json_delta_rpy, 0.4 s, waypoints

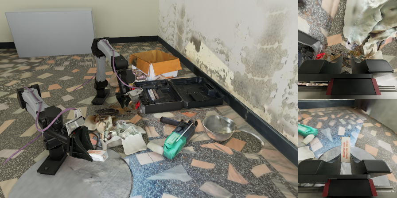R 234 -418 166, 95 -26 -18, -24 -96 13, 27. L 250 36 120, 22 -20 -95, -62 -79 3, 27. Camera 523 -958 729, -12 87 -48, 99 13 0

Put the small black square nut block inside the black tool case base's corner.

{"right": {"position": {"x": -0.4, "y": -52.5, "z": -20.8}, "rotation": {"roll": 1.8, "pitch": 7.6, "yaw": -2.3}, "grip": 0.00}, "left": {"position": {"x": -11.8, "y": -3.8, "z": -16.6}, "rotation": {"roll": -0.5, "pitch": -1.3, "yaw": -11.7}, "grip": 0.30}}
